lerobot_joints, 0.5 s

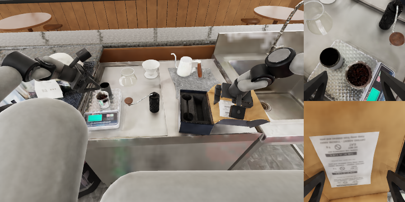R joints -67 59 -77 -94 -48 -34 -42, 487 -242 90, 22 2 -98, 25 96 8, 87. L joints -10 74 1 -112 37 31 -55, 548 303 164, 40 -57 -71, -82 -58 0, 73. Torso joints 669. Base. Camera 61 59 550, 70 1 -72, 0 -100 -2
{"right_j1.pos": -66.9, "right_j2.pos": 59.5, "right_j3.pos": -76.6, "right_j4.pos": -93.7, "right_j5.pos": -48.0, "right_j6.pos": -34.2, "right_j7.pos": -42.3, "right_grip.pos": 96, "left_j1.pos": -9.5, "left_j2.pos": 73.8, "left_j3.pos": 1.2, "left_j4.pos": -112.3, "left_j5.pos": 37.3, "left_j6.pos": 31.1, "left_j7.pos": -55.3, "left_grip.pos": 82, "t1.pos": 669.1, "forward.pos": 0.0, "left.pos": 0.0, "turn_left.pos": 0.0}

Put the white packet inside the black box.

{"right_j1.pos": -66.9, "right_j2.pos": 57.3, "right_j3.pos": -76.7, "right_j4.pos": -94.4, "right_j5.pos": -46.6, "right_j6.pos": -32.2, "right_j7.pos": -44.6, "right_grip.pos": 98, "left_j1.pos": -9.5, "left_j2.pos": 73.8, "left_j3.pos": 1.2, "left_j4.pos": -112.3, "left_j5.pos": 37.3, "left_j6.pos": 31.1, "left_j7.pos": -55.3, "left_grip.pos": 83, "t1.pos": 669.1, "forward.pos": 0.0, "left.pos": 0.0, "turn_left.pos": 0.0}
